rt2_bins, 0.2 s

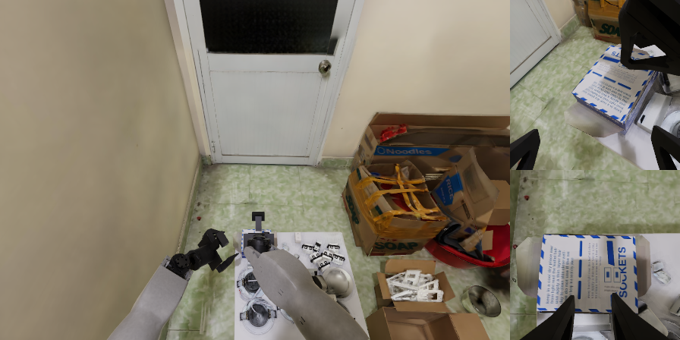R 578 53 131, 55 0 -83, 1 -100 0, 30. L 557 160 140, 59 -64 -50, -80 -56 -22, 89. Base. Camera 161 61 985, 66 1 -75, 1 -100 0

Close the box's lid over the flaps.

0 115 119 150 128 128 128 170 128 128 128 128 128 128 2 128 128 128
